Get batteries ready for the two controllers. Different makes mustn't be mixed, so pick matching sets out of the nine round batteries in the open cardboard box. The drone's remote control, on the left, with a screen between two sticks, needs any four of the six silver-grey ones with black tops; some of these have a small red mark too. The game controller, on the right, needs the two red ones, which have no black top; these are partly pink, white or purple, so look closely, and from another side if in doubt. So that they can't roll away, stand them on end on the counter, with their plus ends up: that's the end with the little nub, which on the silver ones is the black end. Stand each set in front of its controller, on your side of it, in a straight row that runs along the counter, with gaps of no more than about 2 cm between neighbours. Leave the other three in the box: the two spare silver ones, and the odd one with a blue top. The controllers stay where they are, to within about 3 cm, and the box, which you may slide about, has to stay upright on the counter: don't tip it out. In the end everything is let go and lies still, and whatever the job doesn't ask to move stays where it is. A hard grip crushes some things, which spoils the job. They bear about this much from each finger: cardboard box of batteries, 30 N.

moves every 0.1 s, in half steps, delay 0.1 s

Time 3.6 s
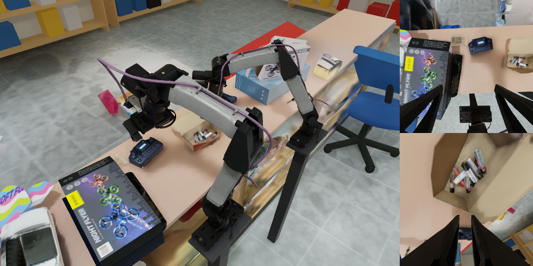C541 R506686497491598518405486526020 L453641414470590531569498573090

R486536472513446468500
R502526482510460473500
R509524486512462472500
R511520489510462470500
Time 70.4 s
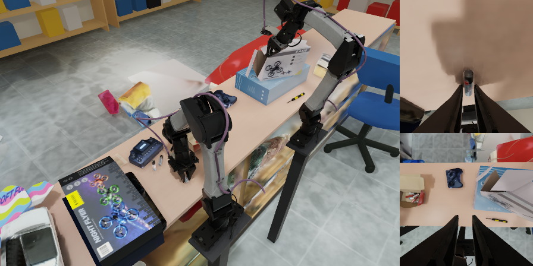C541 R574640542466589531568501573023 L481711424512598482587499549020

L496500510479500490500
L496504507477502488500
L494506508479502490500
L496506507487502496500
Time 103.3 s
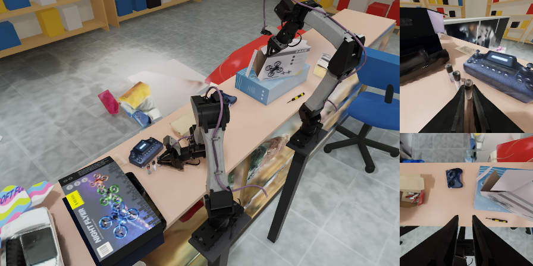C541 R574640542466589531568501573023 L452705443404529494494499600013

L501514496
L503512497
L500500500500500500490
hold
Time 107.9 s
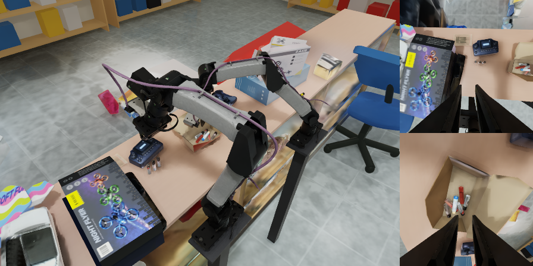C541 R495690485490599510413486548023 L452645414465590527563501578024

R517530486506474477500 L510472502504516496500
R519528487504476479500 L508476503506510503500
R517528489504476479500 L504476504508506506500
R519530487504478479500 L499474504508502509500
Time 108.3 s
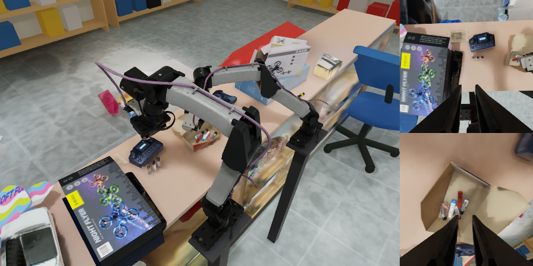C541 R492692483492599511408489538023 L453644414473592528568498573024

R519530487504478479500 L497474503508502509500
R521530488504478479500 L497474503508500509500
R523524492503484480500 L497476503506500509500
R526520495503488483500 L499484501504500507500
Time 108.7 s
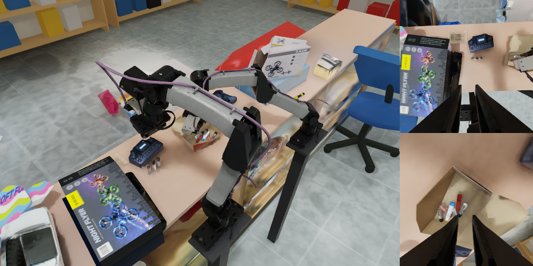C541 R490694482494599511405491530023 L453643414472591530569497573024

R527516496502492484500 L497492503
R527516496502494484500
R526514495503496486500 L497502503
R526514495502496487500 L497502503
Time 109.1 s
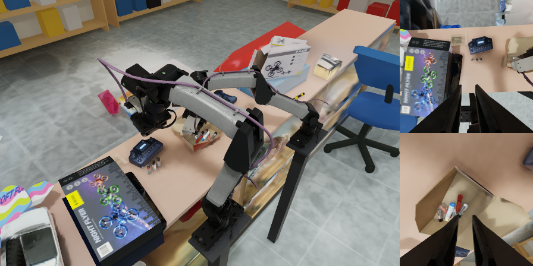C541 R491695482496599512404492528023 L453641414470590531569498573024

R520514495500496489500
R514512497500498492500
R507506499
R503504500
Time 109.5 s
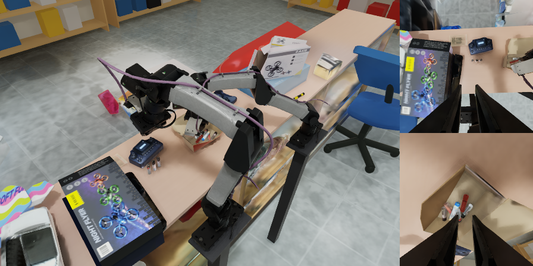C541 R493696482500599512404497526023 L453641414469590532569498573024

L499504499
L500504497
hold
hold
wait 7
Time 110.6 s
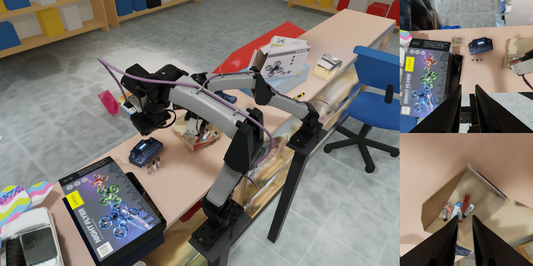C541 R494697482501599512404498526023 L453641414470590531569498573024

hold
hold
hold
hold
R499504499500506500489
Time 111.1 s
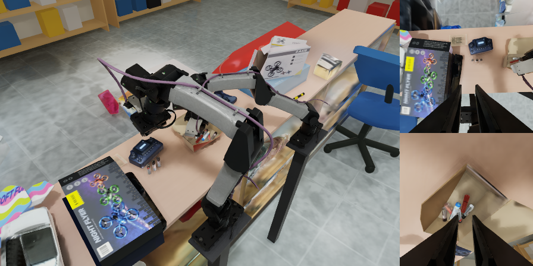C541 R494697482501599512404497526023 L453641414470590531569498573024

R499512499500514500489
R499518499500520500500
R497526497499524499507
R497532497499526499507
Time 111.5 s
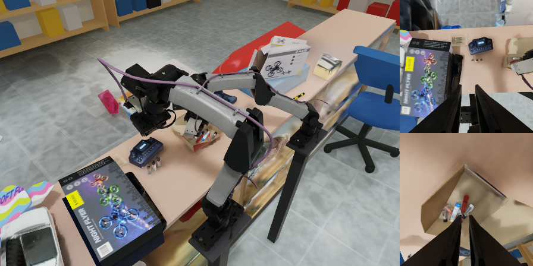C541 R494697482501599512405497531014 L453641414470590531569498573024

R497534497497528500500
R499528496497528500500
R499526496496528501500
R494522497494526503500
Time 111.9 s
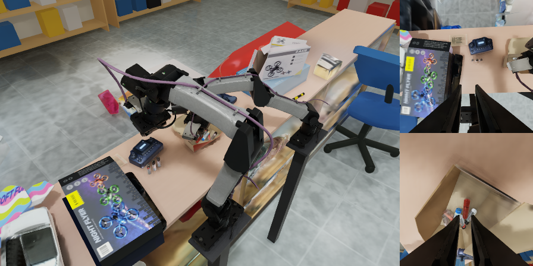C541 R494702481503599513409498541019 L453641414470590531569498573024

R497528497496524501500
R496524496496518501500
R496526496496514501500
R494518497496510501500
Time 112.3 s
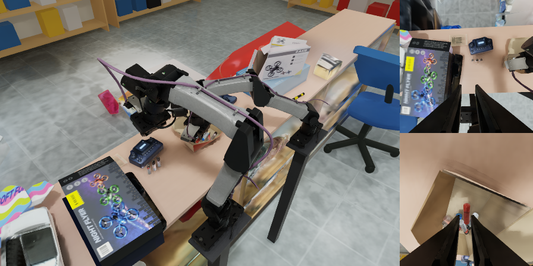C541 R494705481504599512413498548019 L453641414470590531569498573024

R497520497497506500500
R497520497499506501500
R499522499
R499522499
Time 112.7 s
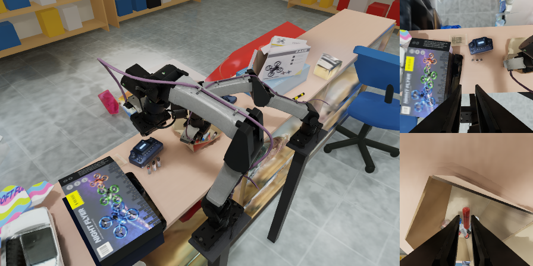C541 R494708481505599511413498550019 L453641414470590531569498573024

R493514501497504503500
R494514500
R497510500
R496504499
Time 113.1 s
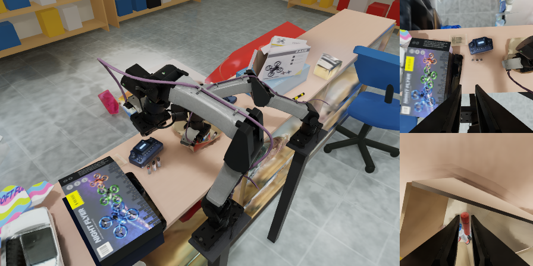C541 R494710481505599511414498550019 L453641414470590531569498573024

R496504499
R497504497
R497502497
R497504497
R497502497
R497502497
R499502499
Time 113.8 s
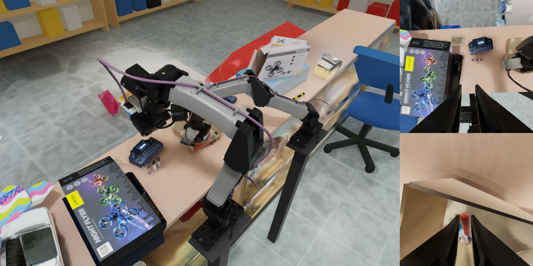C541 R494710481504599511414498551019 L453641414470590531569498573024

R497502497
R497502497
hold
hold
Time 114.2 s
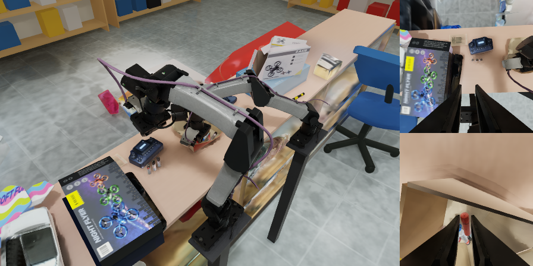C541 R494710481505599511414498551019 L453641414470590531569498573024

hold
R499502499500500500487
R499502499500500500487
R499502501500500500493
R499502501501500501494
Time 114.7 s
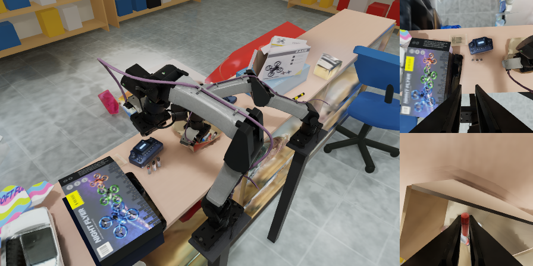C541 R494710480505599510414499552012 L453641414470590531569498573024

R499502501501500501494
hold
R501490501
R501478501
R501460501501498501490
R499444501501494504490
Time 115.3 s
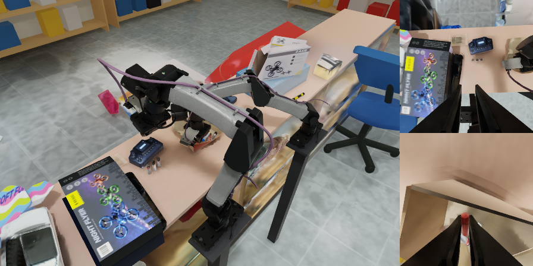C541 R494710480504599509414499552012 L453641414470590531569498573024

R501422504501488504490
R511410506503482503490
R517392506504476504490
R520378506504474507490
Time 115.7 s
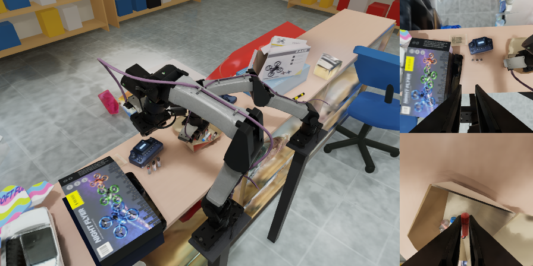C541 R492705480500600509413495549012 L453641414470590531569498573024

R518388507504478507490
R511400509503484509490
R513424507504490504490
R515444507504492501490
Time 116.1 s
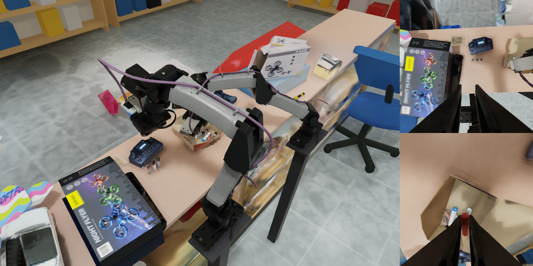C541 R491696480496600508410493542012 L453641414470590531569498573024

R518454507504494499490
R520464509506496497490
R515464507
R507464507
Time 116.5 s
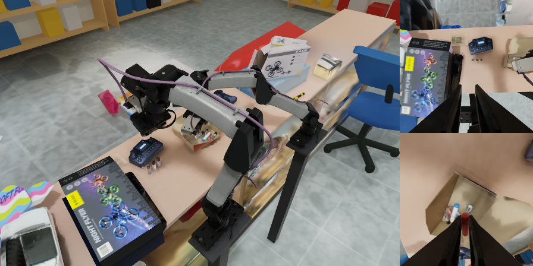C541 R493694480498600508409495541012 L453641414470590531569498573024

R500468506503498506490
R497480503
R496494501
R497506500
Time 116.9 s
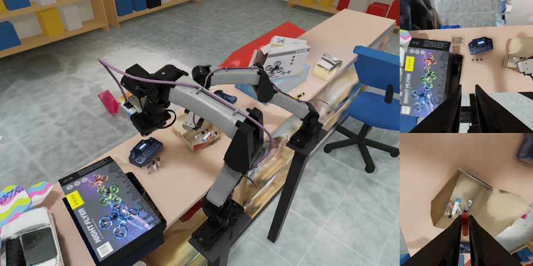C541 R494689481496599509408492539012 L453641414470590531569498573024

R497510500
R500514500
R500514500
R500514500
R499512499
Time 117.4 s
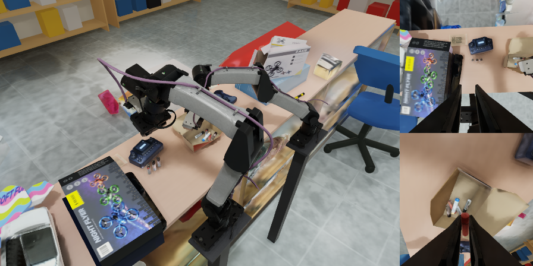C541 R494688481495599510408492539012 L453641414470590531569498573024

R499510499
R499510499
R499510499
R499510499
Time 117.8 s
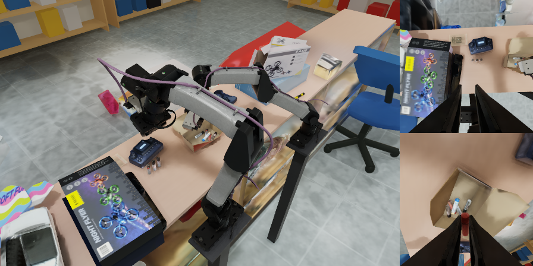C541 R493689481495599510408492539012 L453641414470590531569498573024

R500508500
R500508500
R500508500
R501508499
R501506499
R501506499
R501504499
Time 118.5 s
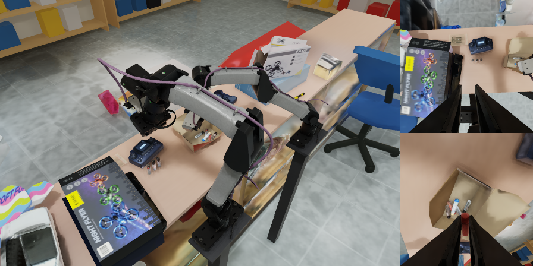C541 R493689481495599510408492539012 L453641414470590531569498573024

hold
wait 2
R503484503507512507490
R506468509514524514490
R507454513521536524490
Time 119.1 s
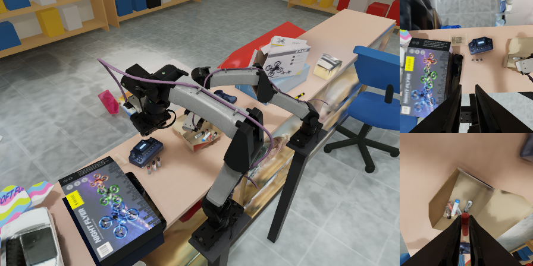C541 R495692481498599511409494541012 L453641414470590531569498573024

R497424514524540538490
R490412521523544550490
R487418527523546553490
R491434534522548551490
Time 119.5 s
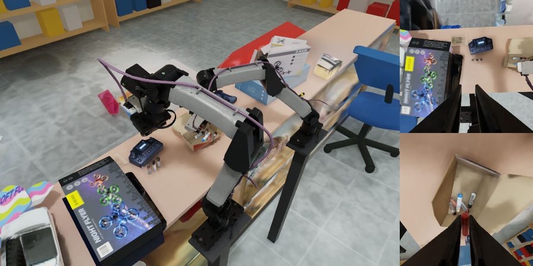C541 R499689482494597524418482554012 L453641414470590531569498573024

R493444535521548553490
R495446535519548554490
R497444537519548557490
R495440538518548561490
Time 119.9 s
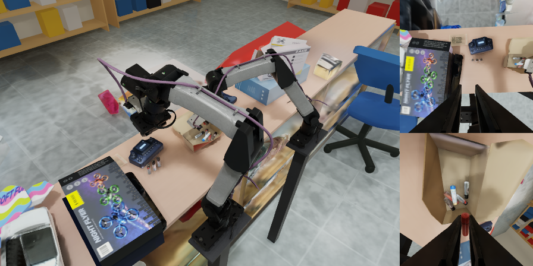C541 R504688487486592536434464566012 L453641414470590531569498573024

R497442540516548560490
R497444542515548561490
R498446544515546561490
R502450545513546562490
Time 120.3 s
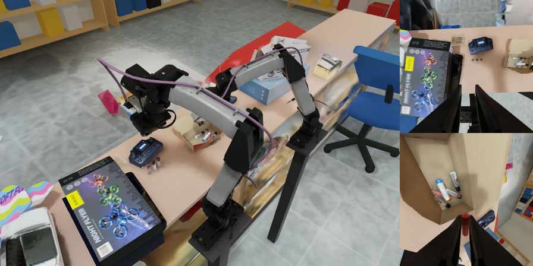C541 R508687492479585548457448574012 L453641414470590531569498573024

R504448547515546564490
R504448547513546565490
R502448548513544568490
R505452548513544568490
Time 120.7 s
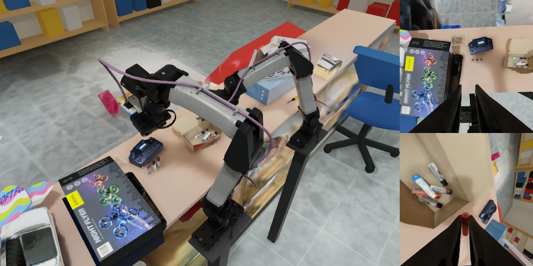C541 R513688498474577558483437576012 L453641414470590531569498573024

R505452551512544569490
R505452551512544569490
R506452552511544571490
R508452554511544571490
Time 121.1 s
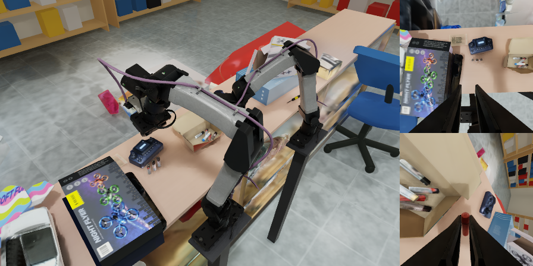C541 R518690502469568567509432573012 L453641414470590531569498573024

R509452558511546571490
R511454560512546572490
R513454560512546572490
R515456558513544574490
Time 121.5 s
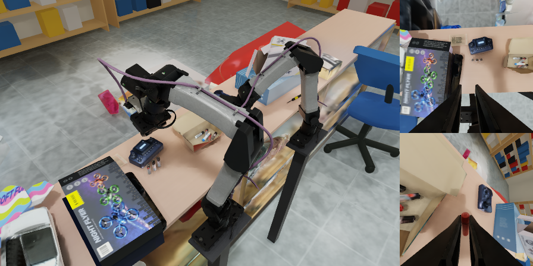C541 R523692508468558575536434566012 L453641414470590531569498573023

R515454558513544574490
R516456557515542575490
R516456557515542575490
R516456554515542575490
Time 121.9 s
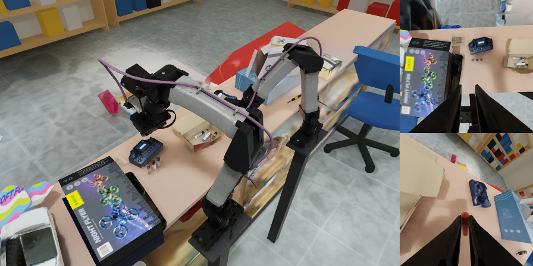C541 R527694515470547583561443555012 L453641414470590531569498573023

R516456554515542575490
R518462553516540574490
R522472551519540571490
R525478551519540568490
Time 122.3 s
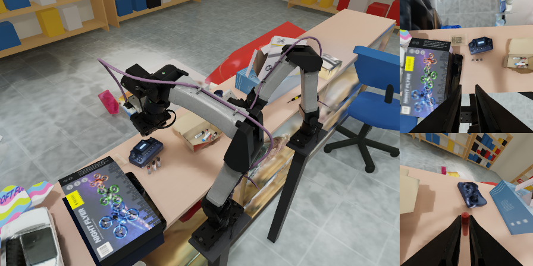C541 R531694521473536589582460541012 L453641414470590531569498573023

R525480548519540568490
R531480551520542570490
R535482556522542568490
R543490561519540554490
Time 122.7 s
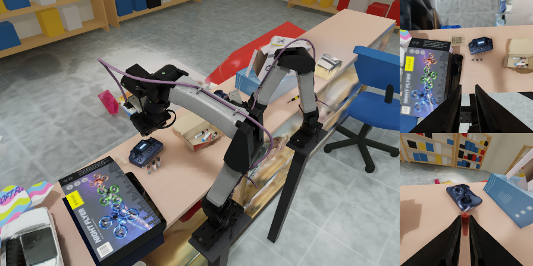C541 R534697528481525595595478524012 L453641414470590531569498573023

R546494561517536543490
R542490554512530533490
R535490544511526526490
R521484530510518521490
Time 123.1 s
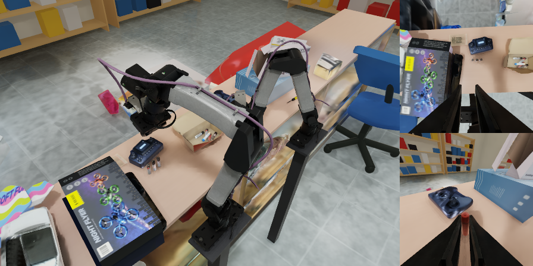C541 R541701536493520598599490510012 L453641414470590531569498573023

R518490524511516517490
R518492521510514516490
R520496523510514513490
R518492521508514511490
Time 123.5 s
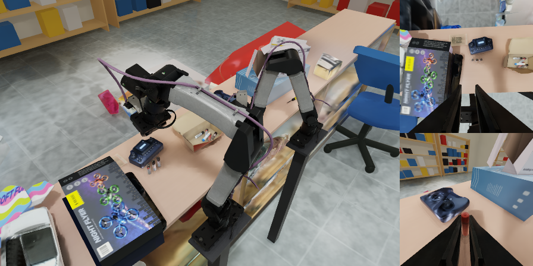C541 R543703539496519598600494505012 L453641414470590531569498573023

R515490521510514510490
R515490519508514509490
R515492519508514509490
R514488517508512509490
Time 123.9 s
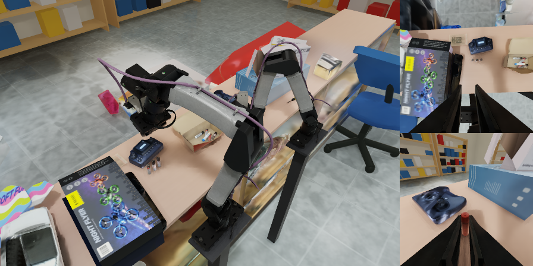C541 R544705541499518598600495502012 L453641414470590531569498573023

R510486516508510509490
R507486513508510509490
R507486510507508507490
R507486510506508506490
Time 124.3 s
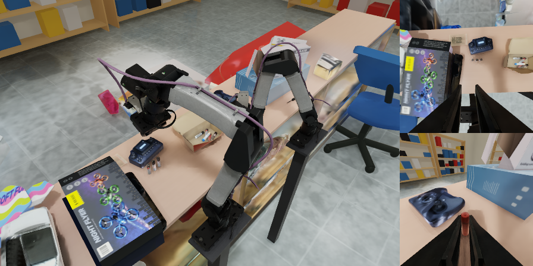C541 R545705542501517599600496500012 L453641414470590531569498573023

R507486510506506506490
R506486509506506506490
R506488506506506506490
R506490503506504503490
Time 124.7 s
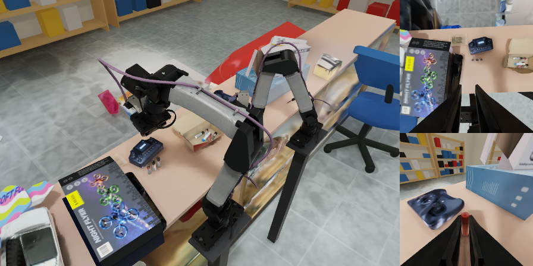C541 R545704542501517599600498499012 L453641414470590531569498573023

R504492501
R501494501
hold
hold
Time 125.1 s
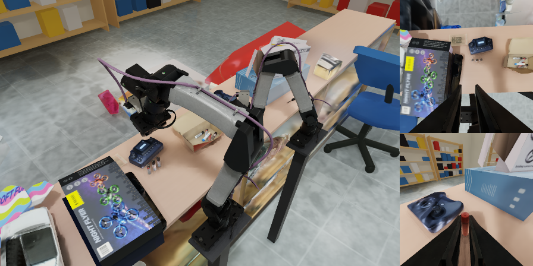C541 R546703543503514599600500497012 L453641414470590531569498573023

hold
hold
hold
R500506500
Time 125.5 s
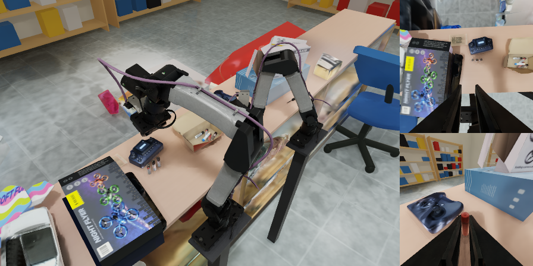C541 R546703543503514599600499497012 L453641414470590531569498573023

R500510500
R500512500
R500510500
R500508500
R499508499
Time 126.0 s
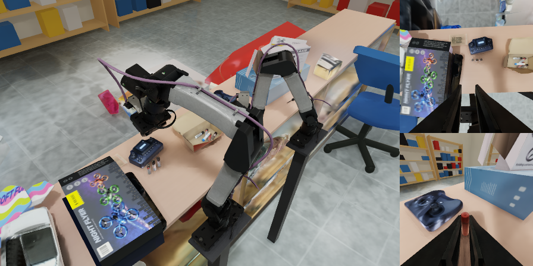C541 R546705543503514599600498497012 L453641414470590531569498573023

R497510500
R497512500
R497514500
R500500500500500500490
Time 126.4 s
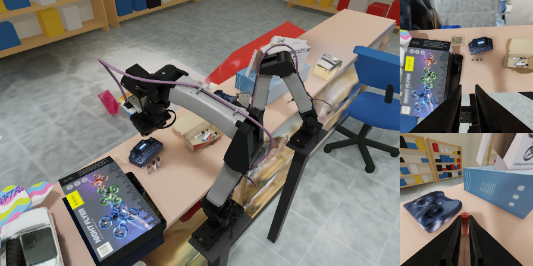C541 R546705543504512599600500496012 L453641414470590531569498573023

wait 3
R500502500
R500504500
R500506500
R500508500
R500510500
R500512500
R500512500
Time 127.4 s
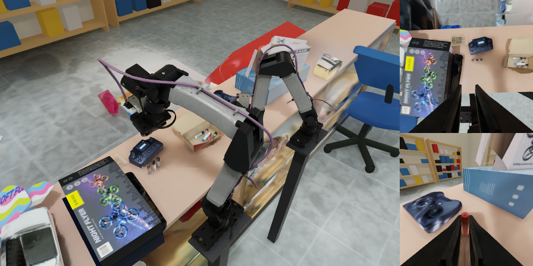C541 R546705543505512599600500495012 L453641414470590531569498573023

R499514499
R500500500500500500490
hold
hold
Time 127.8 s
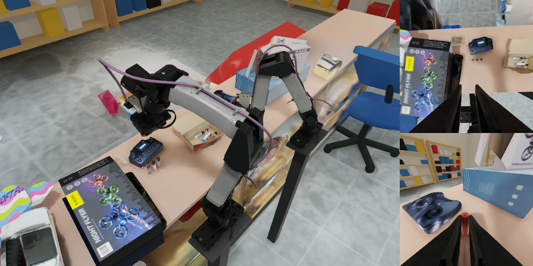C541 R547705543505511599600501495012 L453641414470590531569498573023

hold
R499500501497498497490
R499500501493494496490
R499500501493494496514
R496500501494494497511
R492500500496496499509
R489498500
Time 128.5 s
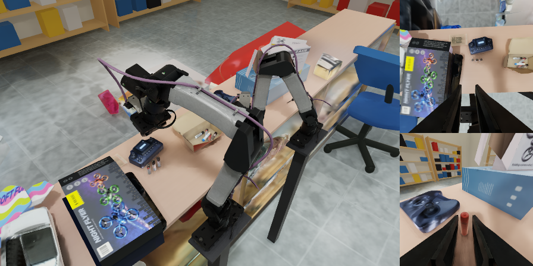C541 R548705543505512599600497495023 L453641414470590531569498573023

R489496500497496503500
R489494500497496506500
R489490491499498507500
R493486484500500506500
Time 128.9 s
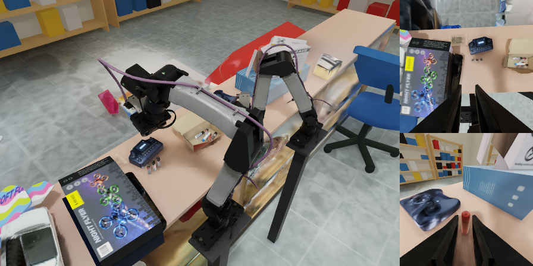C541 R547705543504514599600496497023 L453641414470590531569498573023

R495482472
R498478463
R496460462503498500500
R502442467504496499500
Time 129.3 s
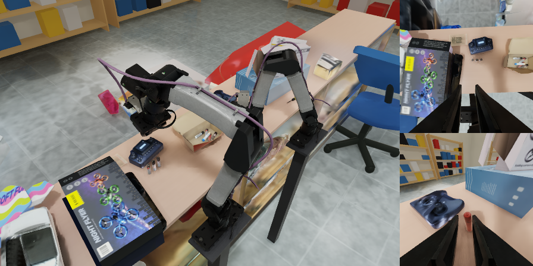C541 R545702540502516599600499498023 L453641414470590531569498573023

R495438463494492500500
R482440456483486503500
R469460446470484504500
R470478443459484504500
